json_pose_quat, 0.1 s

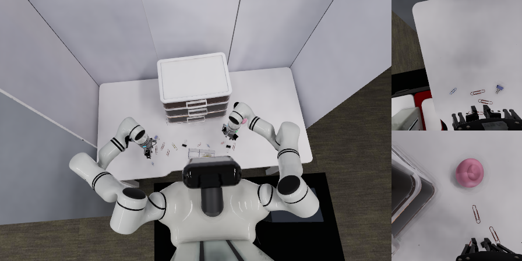R 337 -148 71, 0 0 -100, -67 -74 0, 19. L 282 263 138, 0 0 -100, 99 -14 0, 19. Camera -20 41 1324, 31 -1 -95, -7 -100 -1
{"right": {"position": [0.337, -0.148, 0.071], "rotation": [0.000, 0.933, -0.360, 0.002], "gripper": 0.019}, "left": {"position": [0.282, 0.263, 0.138], "rotation": [0.001, 0.756, 0.654, 0.002], "gripper": 0.019}}

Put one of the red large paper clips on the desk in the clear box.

{"right": {"position": [0.359, -0.177, 0.048], "rotation": [0.000, 0.965, -0.261, 0.002], "gripper": 0.020}, "left": {"gripper": 0.020}}
